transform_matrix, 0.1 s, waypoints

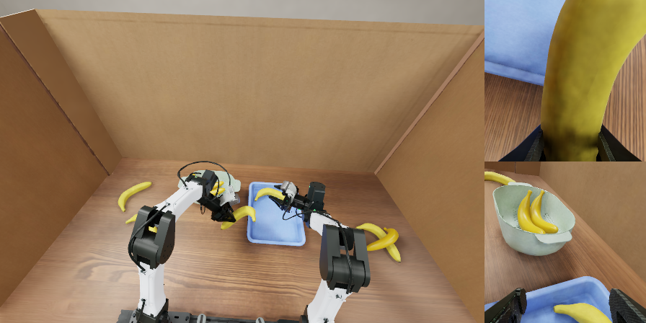R 460 -142 182, 50 84 -20, 86 -45 22, 58. L 353 30 136, -15 -73 -67, -92 -14 36, 32. Camera -49 -19 901, 69 3 -72, 6 -100 2
right matrix: -0.099 0.863 0.496 0.460 0.285 -0.453 0.845 -0.142 0.953 0.225 -0.201 0.182; gripper: 0.058
left matrix: 0.354 -0.924 -0.147 0.353 -0.671 -0.141 -0.728 0.030 0.652 0.356 -0.669 0.136; gripper: 0.032

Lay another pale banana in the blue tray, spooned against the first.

right matrix: 0.054 0.933 0.355 0.407 -0.005 -0.355 0.935 -0.124 0.999 -0.052 -0.015 0.221
left matrix: 0.393 -0.906 -0.157 0.374 -0.468 -0.051 -0.882 0.007 0.791 0.420 -0.444 0.180; gripper: 0.000
